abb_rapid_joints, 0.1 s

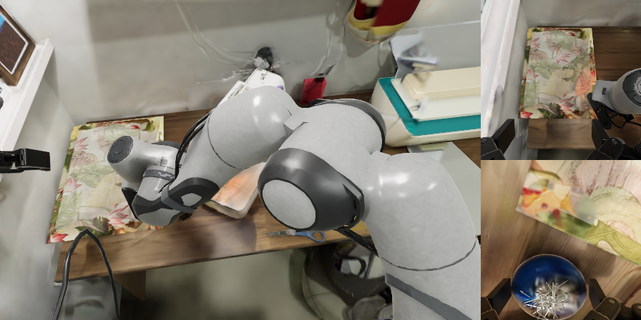R joints 34 43 16 -99 -32 130 -47, 453 137 14, 10 -22 -97, 90 44 -1, 88. L joints 5 -63 6 -161 2 127 6, 353 365 404, 49 0 -87, 2 -100 1, 88. Camera -7 2 867, 58 -6 -81, -12 -99 -1
T_ROB_R: MoveAbsJ [33.7,42.8,16.3,-99.1,-32.5,130.2,-47.4], vmax, fine, tool0;
T_ROB_R: g_MoveTo 88.4;
T_ROB_L: MoveAbsJ [5.3,-63.4,6.1,-161.4,1.7,127.0,6.5], vmax, fine, tool0;
T_ROB_L: g_MoveTo 88.4;

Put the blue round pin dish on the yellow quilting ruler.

T_ROB_R: MoveAbsJ [33.7,42.8,16.3,-99.1,-32.5,130.3,-47.3], vmax, fine, tool0;
T_ROB_R: g_MoveTo 84.4;
